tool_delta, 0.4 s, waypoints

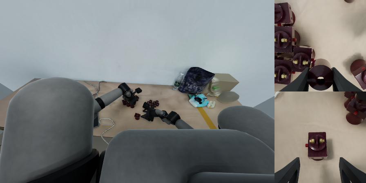R 48 609 329, -73 62 27, 36 1 93, 49. L -29 587 433, 28 94 20, 60 0 -80, 28. Base. Camera 702, 0 72 69, 100 0 0

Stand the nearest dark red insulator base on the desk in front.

R501494508501498499501 L499499499500500500494 B500500500
